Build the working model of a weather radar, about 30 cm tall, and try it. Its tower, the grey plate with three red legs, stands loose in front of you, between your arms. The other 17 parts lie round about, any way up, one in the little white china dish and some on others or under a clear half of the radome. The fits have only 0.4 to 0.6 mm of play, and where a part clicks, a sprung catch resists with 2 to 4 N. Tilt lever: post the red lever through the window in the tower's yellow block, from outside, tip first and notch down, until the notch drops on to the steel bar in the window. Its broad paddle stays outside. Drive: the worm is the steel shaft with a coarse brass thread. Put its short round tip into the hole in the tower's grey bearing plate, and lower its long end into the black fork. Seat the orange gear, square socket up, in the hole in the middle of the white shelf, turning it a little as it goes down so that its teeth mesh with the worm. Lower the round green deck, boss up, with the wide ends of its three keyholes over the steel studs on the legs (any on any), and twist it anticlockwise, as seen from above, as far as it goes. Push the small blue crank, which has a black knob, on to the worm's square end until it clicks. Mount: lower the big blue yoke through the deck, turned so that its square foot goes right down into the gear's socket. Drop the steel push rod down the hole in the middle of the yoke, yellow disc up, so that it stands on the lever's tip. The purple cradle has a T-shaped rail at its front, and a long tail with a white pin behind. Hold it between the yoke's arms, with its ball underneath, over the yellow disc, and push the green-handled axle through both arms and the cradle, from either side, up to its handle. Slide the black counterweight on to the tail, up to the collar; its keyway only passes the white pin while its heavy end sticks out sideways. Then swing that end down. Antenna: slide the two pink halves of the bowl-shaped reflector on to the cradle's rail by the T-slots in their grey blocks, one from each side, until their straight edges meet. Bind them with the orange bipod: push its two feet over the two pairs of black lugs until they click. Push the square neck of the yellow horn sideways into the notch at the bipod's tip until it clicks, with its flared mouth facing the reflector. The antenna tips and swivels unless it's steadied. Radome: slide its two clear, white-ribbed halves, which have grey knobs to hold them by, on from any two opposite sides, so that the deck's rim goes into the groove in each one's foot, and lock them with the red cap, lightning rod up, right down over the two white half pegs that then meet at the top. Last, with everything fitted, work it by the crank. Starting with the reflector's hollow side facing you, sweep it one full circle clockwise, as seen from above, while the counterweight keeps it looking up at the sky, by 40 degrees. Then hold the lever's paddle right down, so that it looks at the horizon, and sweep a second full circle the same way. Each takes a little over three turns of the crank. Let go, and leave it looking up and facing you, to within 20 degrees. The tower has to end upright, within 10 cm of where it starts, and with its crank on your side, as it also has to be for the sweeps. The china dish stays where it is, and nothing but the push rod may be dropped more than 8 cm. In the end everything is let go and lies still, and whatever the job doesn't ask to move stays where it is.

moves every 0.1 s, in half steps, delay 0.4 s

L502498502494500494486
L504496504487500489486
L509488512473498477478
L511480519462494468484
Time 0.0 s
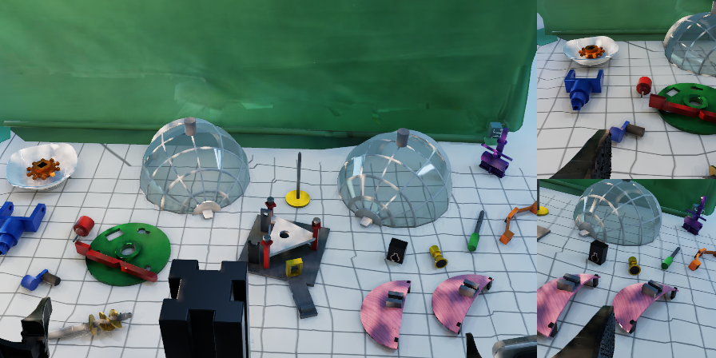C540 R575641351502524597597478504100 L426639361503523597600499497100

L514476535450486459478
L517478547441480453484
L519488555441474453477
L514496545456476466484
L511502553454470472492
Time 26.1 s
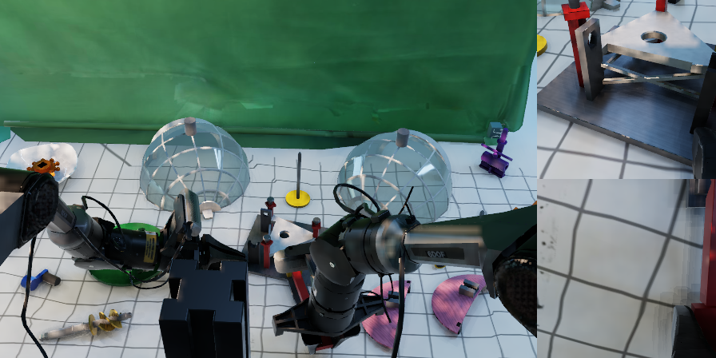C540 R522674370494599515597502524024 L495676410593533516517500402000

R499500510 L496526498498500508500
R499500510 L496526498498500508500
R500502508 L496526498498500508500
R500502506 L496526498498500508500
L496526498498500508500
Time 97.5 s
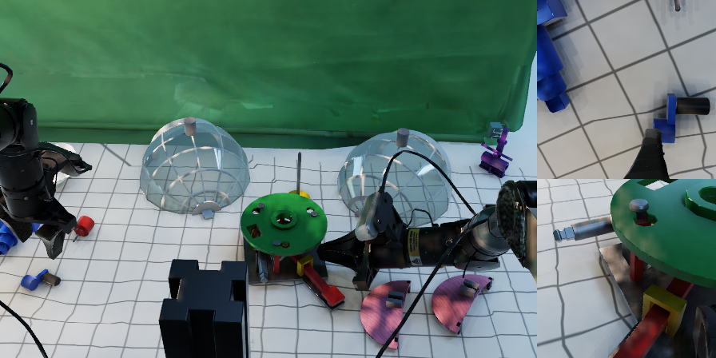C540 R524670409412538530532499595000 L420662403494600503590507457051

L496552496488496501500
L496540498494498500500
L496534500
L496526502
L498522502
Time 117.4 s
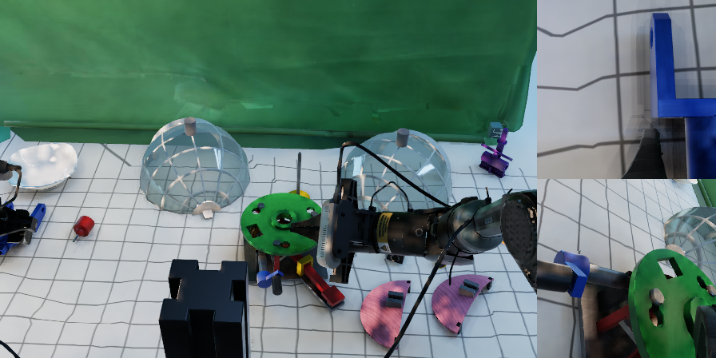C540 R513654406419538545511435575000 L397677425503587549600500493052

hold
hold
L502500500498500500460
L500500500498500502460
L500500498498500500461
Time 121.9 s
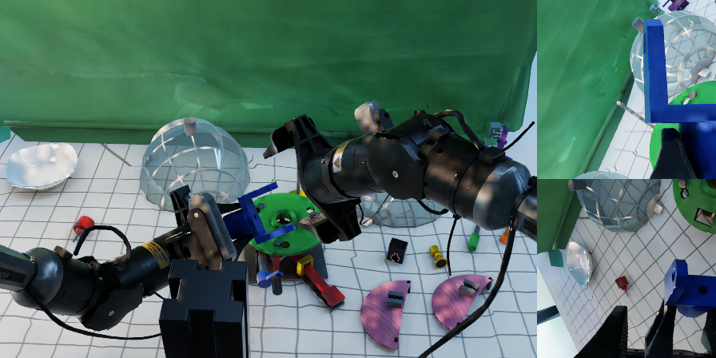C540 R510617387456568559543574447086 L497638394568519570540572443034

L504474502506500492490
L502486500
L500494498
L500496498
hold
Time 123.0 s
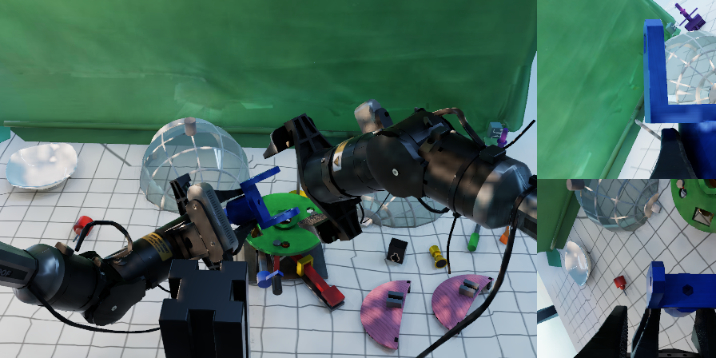C540 R510617386456568559543573447086 L498632395570511571543572446034

R496514508
R491524517
R487534523
R481540527498500502500
R478544529
R481542527
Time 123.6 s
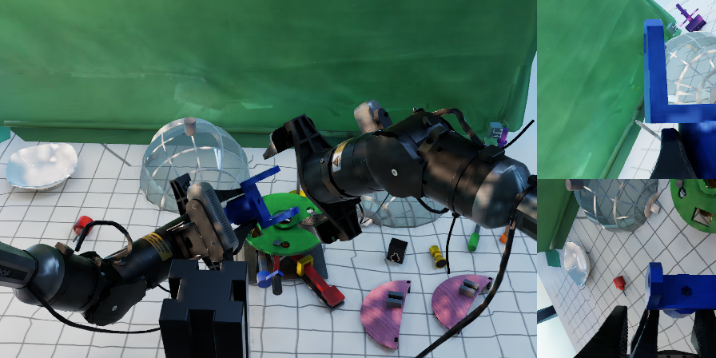C540 R510618387457569558544573447086 L498632395569511571544572446034

R485534525
R491522521
R493516516
R497510512
R499504510
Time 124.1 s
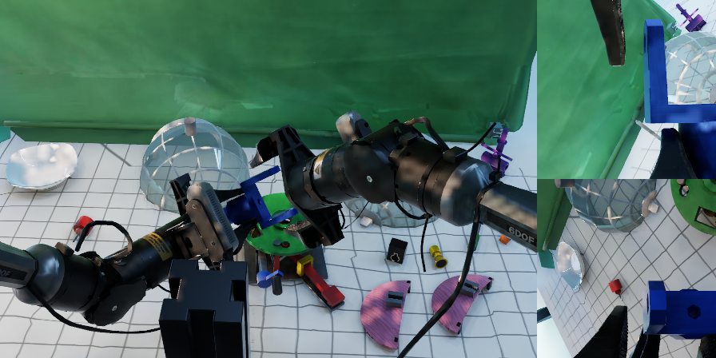C540 R506625391456569557544572446086 L498632395569511571544572446034

R500502508
R500500508
R500500508
R500500508
R500500506
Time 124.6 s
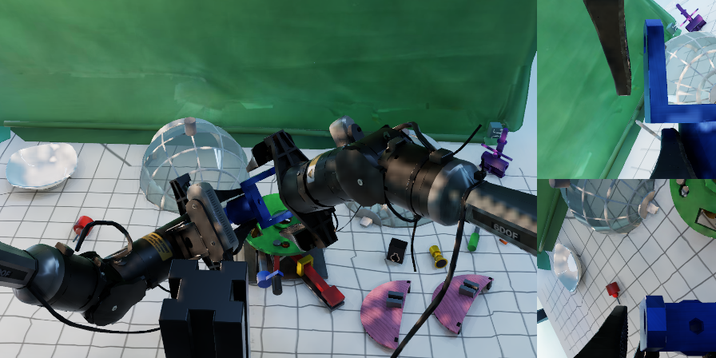C540 R505627392456570557544572446086 L498632395569511571544572446034

hold
hold
hold
R500502498500500500460
R500502498500500500460
R500502498500500500460
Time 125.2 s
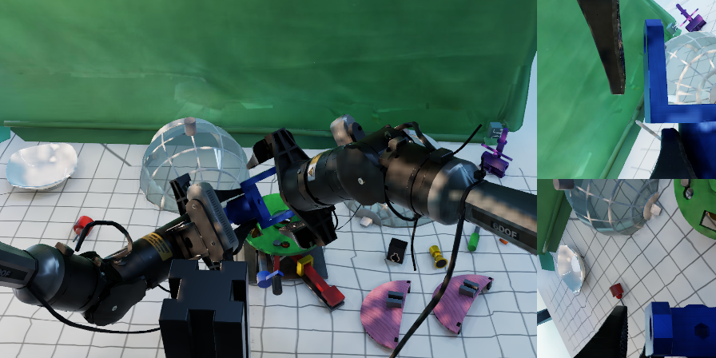C540 R505627393456569558543573446086 L498632395569511571544572446034

R500502498500500500460
R500502498500500500460
R500502498500500500460
hold
hold
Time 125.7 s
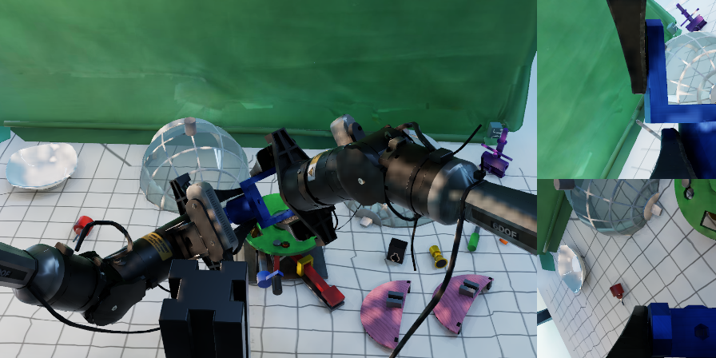C540 R505627393456569558543573447066 L498632395569511571544572447034

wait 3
L500498502500500500514
L500500502500502500512
L500500500500502500509
R500494502 L502502500
R500494502
R498494502
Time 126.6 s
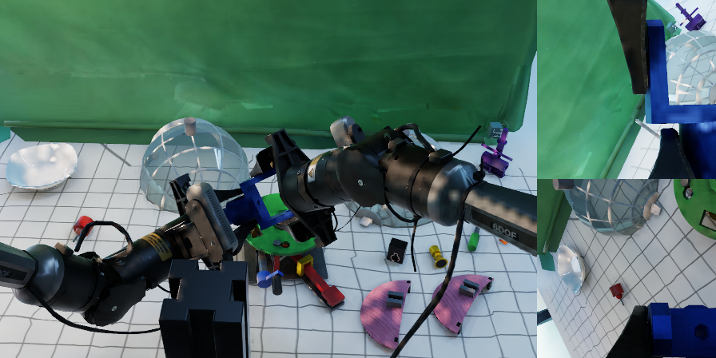C540 R505628393456569558543572446066 L498632395569510571544572446044

R498494502 L496498496
R498496500 L492496492
R498496502 L477496479502500500500
L464496466
L456496456
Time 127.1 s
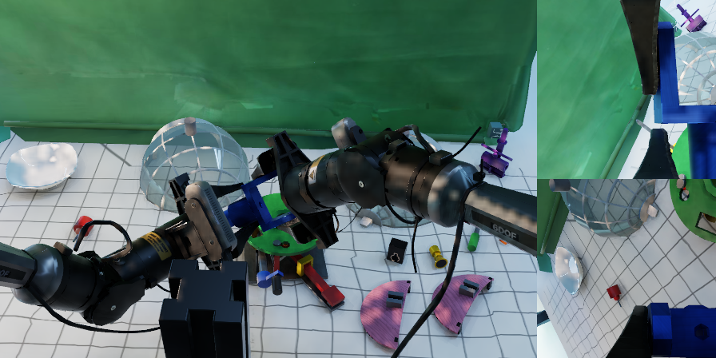C540 R505628393456569558543572446066 L498632395570511571544572446045

L449502455
R504496502 L454514462496496504500
R502490502 L462530468492498508500
R500490502 L475536479491498511500
R498490502 L485538489489498511500
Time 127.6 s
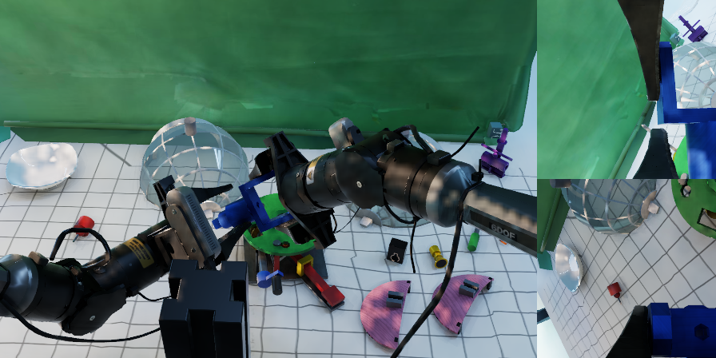C540 R505629393456570557544571446066 L492626389571504571546573449045

R498490502 L492540494489498511500
R498490502 L492542496489498511500
R498492502 L492542496488498509500
R498492502 L492542496488498509500
R498492502 L494536498490498509500
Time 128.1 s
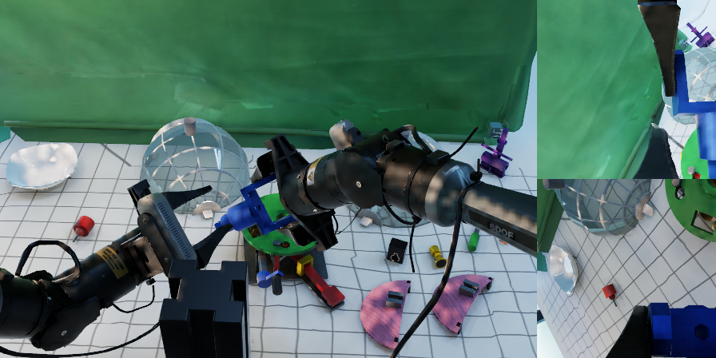C540 R505629393457570556544571445066 L489624385571503571547573451045

R500494502 L496526500492498506500
R500496500 L498516502
L498508502
L498504502
hold
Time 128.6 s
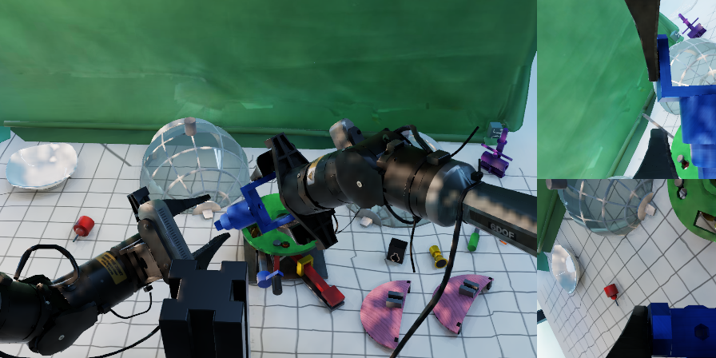C540 R505629393456570557544572446066 L488628384570508571544573448045

hold
hold
hold
R498500506502496494490
R499500510505492488490
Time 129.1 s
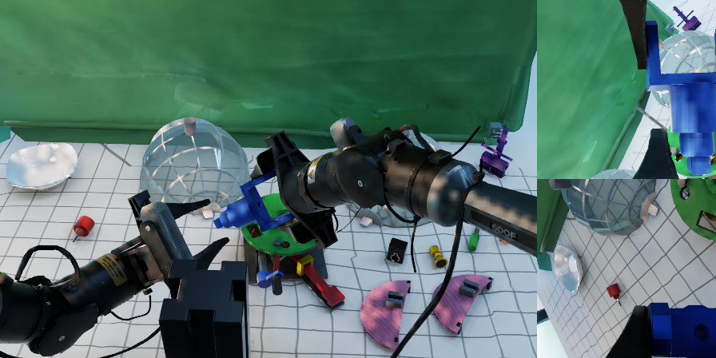C540 R505628393456569557544572446066 L488629384570510571544573447045

R499502524513482473490
R498508534516472457490
R501514546519464441490
R505516554520458429490
R509516558522456423490
R513516561522456419490
R519516561520458419490
R523516561518460419490
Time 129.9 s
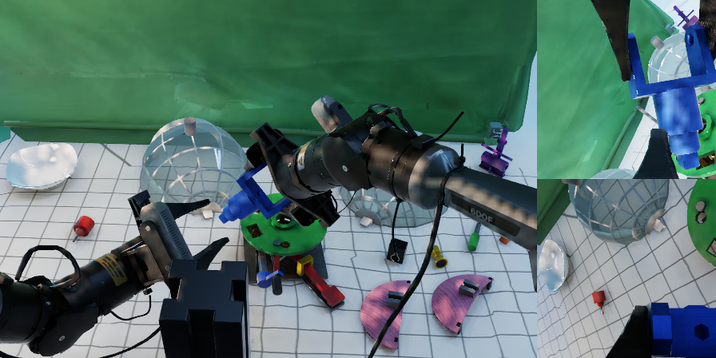C540 R504627400462571559565566462066 L488629384570510571544573447045

R525522551512466427490
R524530543509472435490
R519538527505482454490
R515544517502488468490
R510538505499494480490
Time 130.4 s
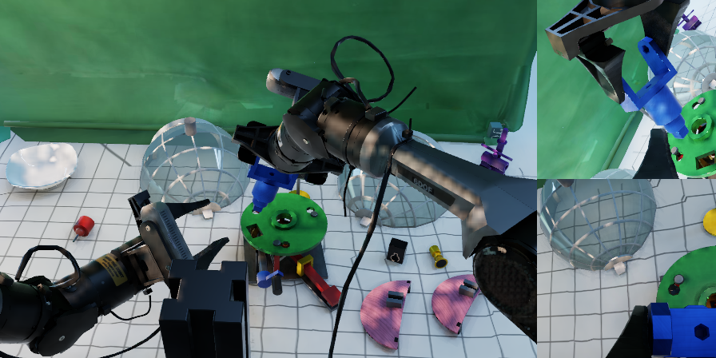C540 R507629415484576563597523497066 L488629384570510571544573447045

R506536500499496486490
R504528498497496490490
R502520498498498492490
R502514498498498492490
R502514496498498492490
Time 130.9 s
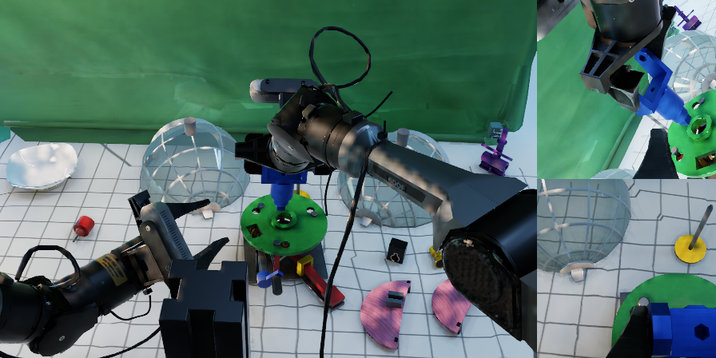C540 R510635419493576565600505505066 L488629384570510571544573447045

R502514498498498492490
R502514498498498492490
R502512498498498494490
R504506496
R504504496
R504502498
R504502498
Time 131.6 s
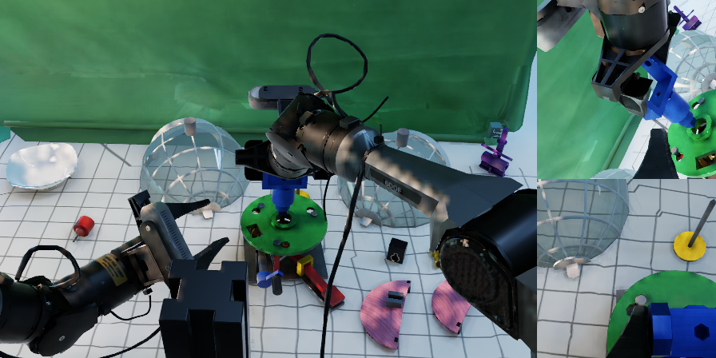C540 R510637419494576564600503506066 L488629384570510571544573447045

R504502498
hold
hold
hold
hold
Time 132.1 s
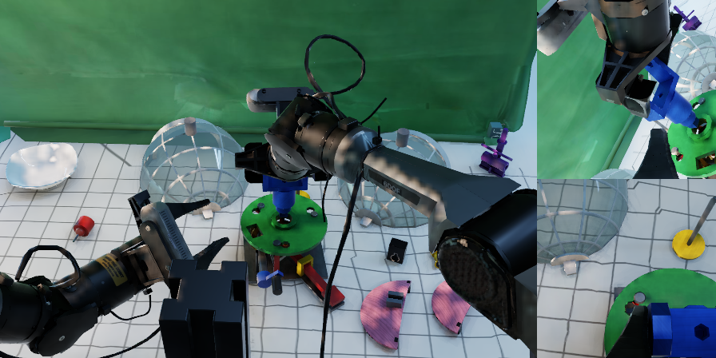C540 R510637419494577564600502507066 L488629384570510571544573447045

R500504500
R500510500502502500490
R500518500
R498522500
R494518502
R496518502
R496512502
R496510502
R498510500
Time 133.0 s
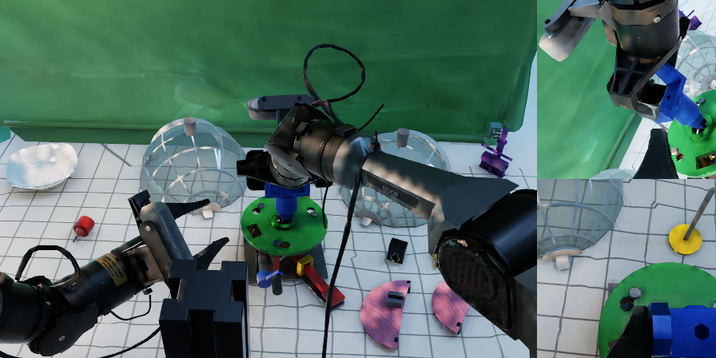C540 R511641418496577564600500506066 L488629384570510571544573447045

R498510500
R498510500
R498512500
R498510500
R496510500
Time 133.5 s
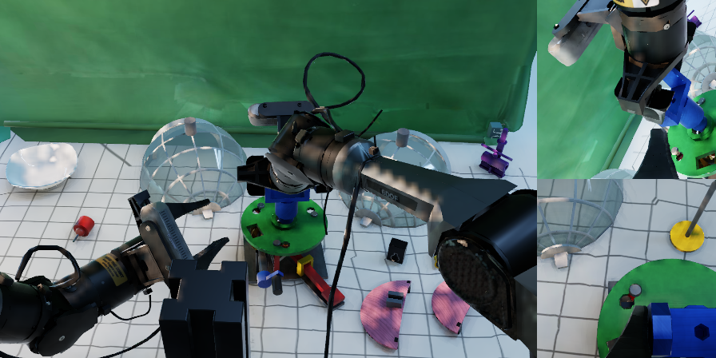C540 R511642418496576564600500506066 L488629384570510571544573447045

R496510498
R496510498
R498510500
R498510500
R498514502
R498516502
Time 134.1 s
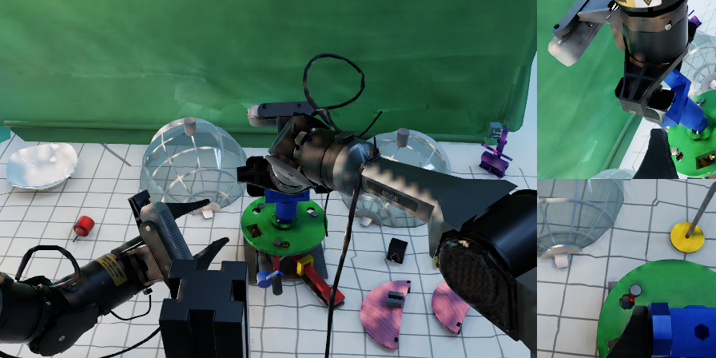C540 R511642418496576565600500507066 L488629384570510571544573447045

R498516502
R498516504
R500514502
R500510502
R500504502
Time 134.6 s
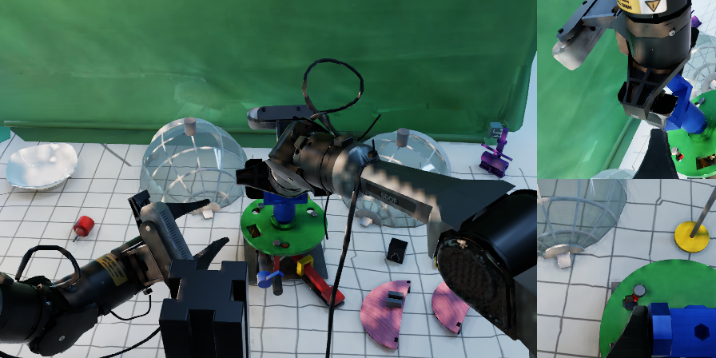C540 R510644418495576565600501507066 L488629384570510571544573447045

hold
hold
hold
hold
hold
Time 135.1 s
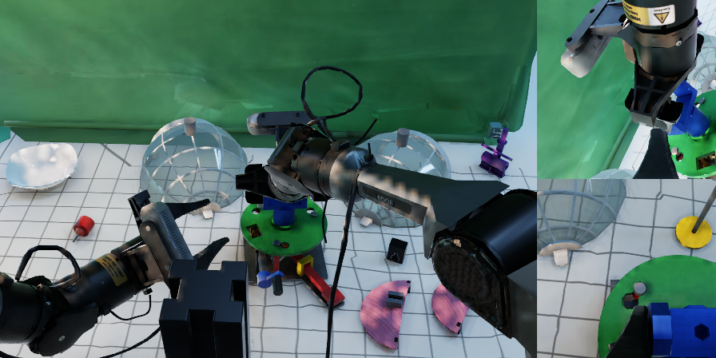C540 R510646418495576565600501507066 L488629384570510571544573447045

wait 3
R500502500500500498514
R500502500500500498512
R500502500500500498510
R502504498
R504506498
R504504498
R506496494
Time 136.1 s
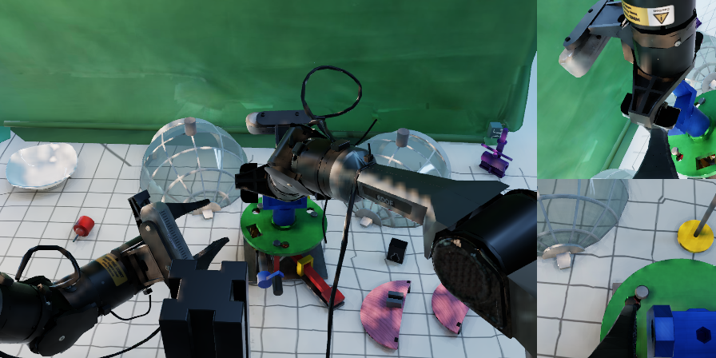C540 R509646419494575566600501507077 L488629384570510571544573447045

R505490490
R505476478
R504460466
R504448456
R507444452
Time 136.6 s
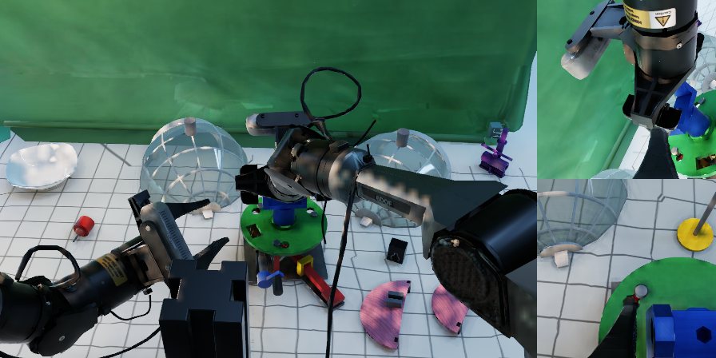C540 R510646419495576565600500507077 L488629384570510571544573447045

R508454456
R508466462
R507482476
R505492484
R503496490
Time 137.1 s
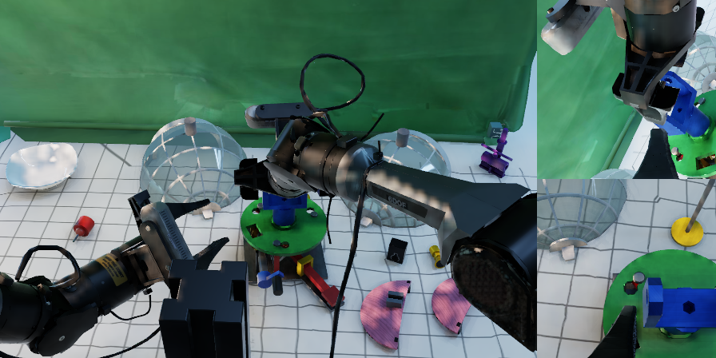C540 R510637412495575566600500507077 L488629384570510571544573447045

R503498490
R503496490
R504496492
R502496494
R502498496
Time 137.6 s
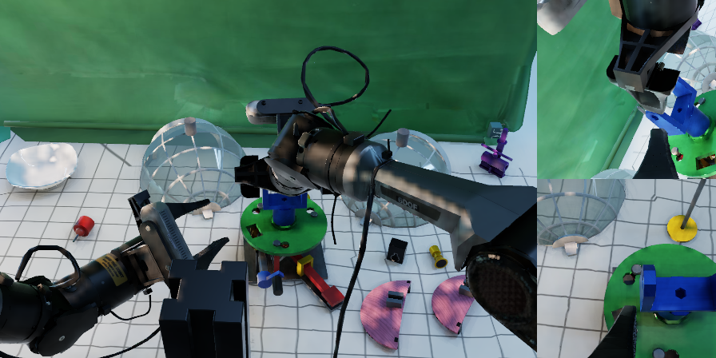C540 R510635410496575566600500506077 L488629384570510571544573447045

hold
hold
hold
hold
R500488500
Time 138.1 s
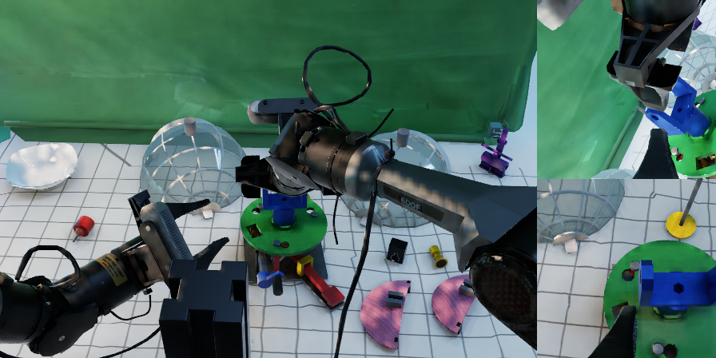C540 R511635409496576565600500506077 L488629384570510571544573447045

R498476502
R501462514498496500472
R502450528498494502472
R505460552496484500464
R514480573494478498477
R526512601494470498490
R530532617498466500500
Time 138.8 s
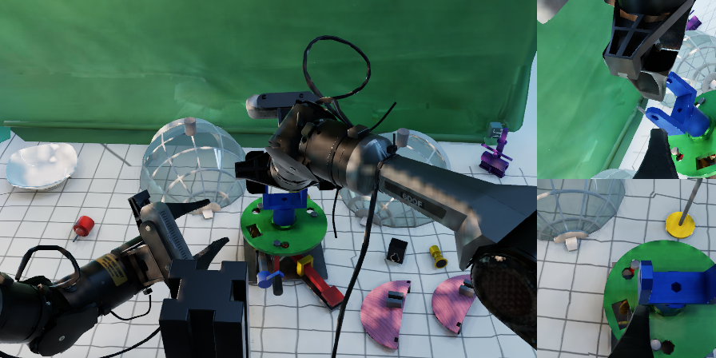C540 R510630409494577564600500509051 L488629384570510571544573447045

R534548618504468502500
R534556612510472503500
R527558589512480505500
R522558567512488505500
R510548542510494503500
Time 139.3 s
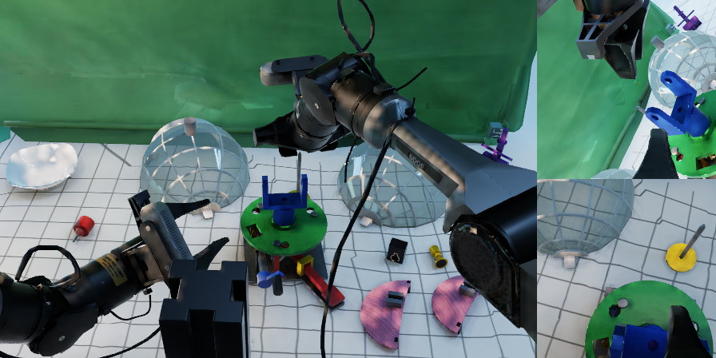C540 R515631425485580558597500525028 L488629384570510571544573447045

R505544524508498502500
R501530516
R503514514
R503504514
R501502512
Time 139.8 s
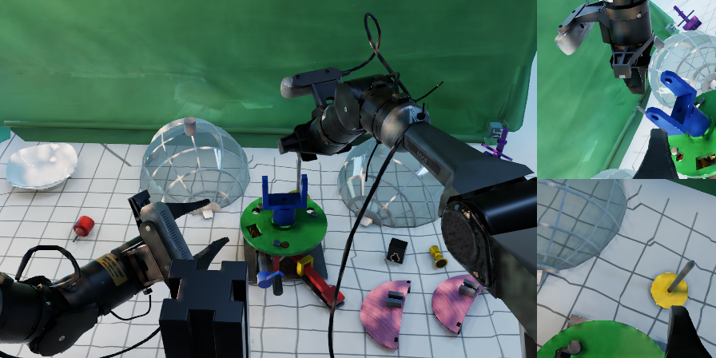C540 R520644438476577559593500537028 L488629384570510571544573447045

R503502512
R503502512
R503504510
R502504506
R502502504
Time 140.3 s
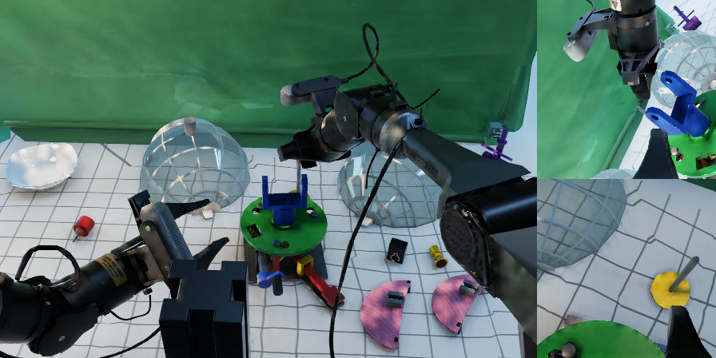C540 R520645438476577559593500537028 L488629384570510571544573447045

hold
hold
hold
hold
R500504504
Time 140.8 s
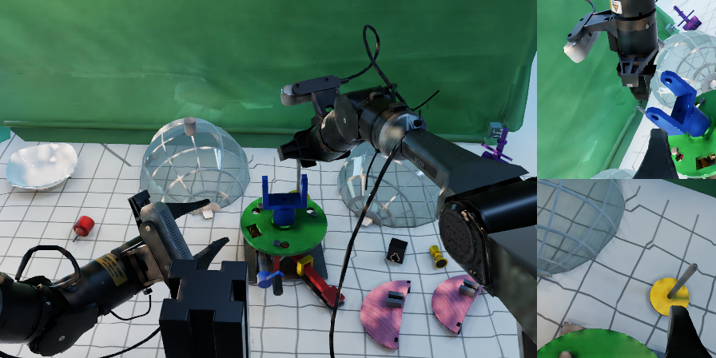C540 R520646439476576561593500537028 L488629384570510571544573447045

R499508510
R495518518
R491522527
R490526535
R488530539
R488530537
R486528535
R488518529
R489512523
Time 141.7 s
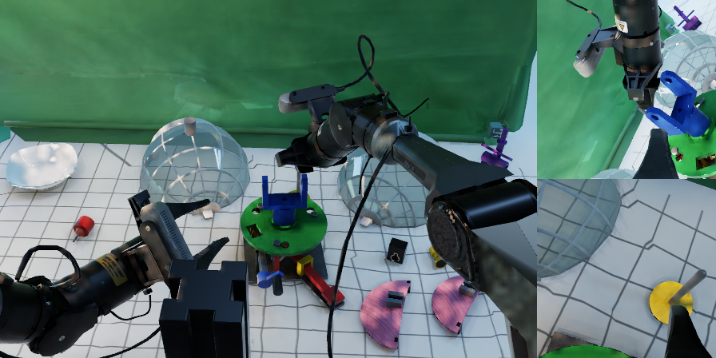C540 R519653444477577560593500536028 L488629384570510571544573447045

R491502517
R493498512
R494492508
R496490506
R496488504
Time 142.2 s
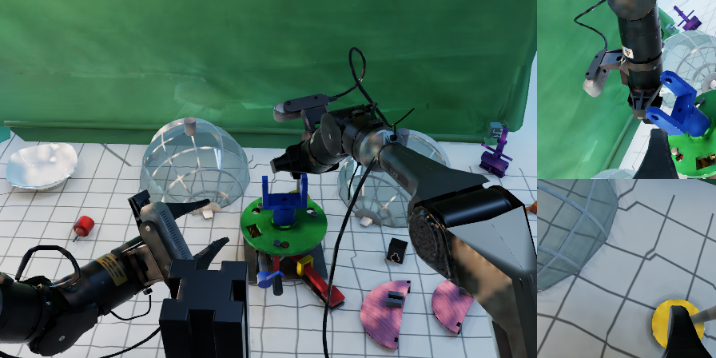C540 R518660448477577559593500536028 L488629384570510571544573447045

R496488504
R496488504
R496488504
R498492502
R498496500
hold
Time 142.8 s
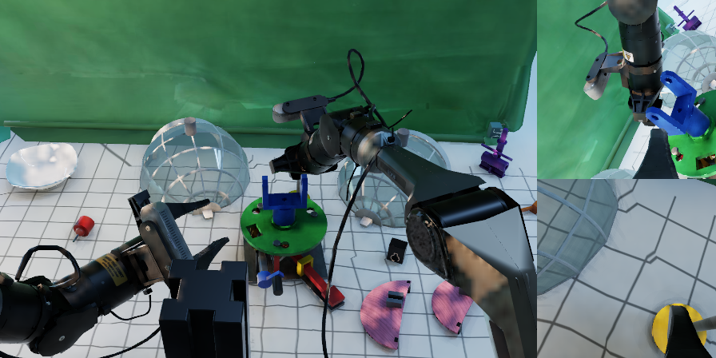C540 R517660449477577560593500536028 L488629384570510571544573447045

hold
hold
R500498500500498500472
R500498500500498500472
R500498500500500500487
hold
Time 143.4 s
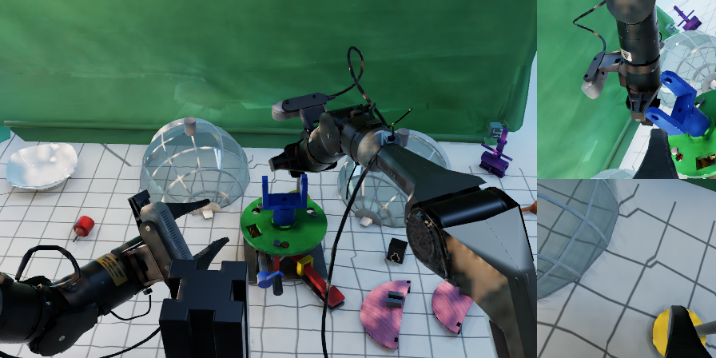C540 R517660450476576560593500536028 L488629384570510571544573447045

hold
hold
hold
hold
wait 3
L502494504498498492500
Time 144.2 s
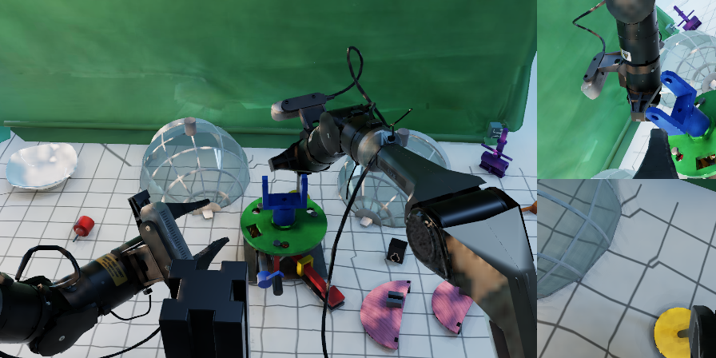C540 R517660450476576560593500537005 L488629384570510571544573447045

L502486506493496486500
R500492500 L501470516484490471494
R500484500 L501456522476484457494
R498466498502502502496 L500440528467480440493
R496452496502504504496 L498434530460478430500
R494424494511514511496 L496434528458478424495
